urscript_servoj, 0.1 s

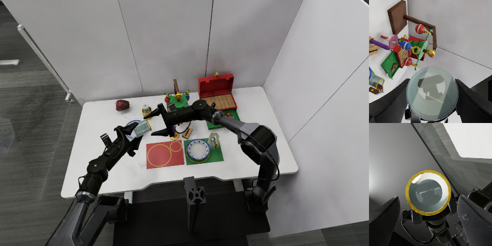R joints 41 107 -81 85 53 23, 263 130 297, -9 96 -27, -55 -27 -79, 73. L joints -11 42 -25 -86 21 -15, 249 185 288, 83 -52 -22, 35 16 92, 54. Camera -181 10 975, 55 -2 -84, -7 -100 -1
servoj([0.7103, 1.8620, -1.4112, 1.4872, 0.9306, 0.3934]) # right
rq_move(67) # right
servoj([-0.1880, 0.7313, -0.4334, -1.5001, 0.3695, -0.2664]) # left
rq_move(117) # left

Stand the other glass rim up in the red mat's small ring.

servoj([0.7415, 1.8886, -1.4313, 1.5101, 0.8744, 0.3811]) # right
rq_move(65) # right
rq_move(221) # left
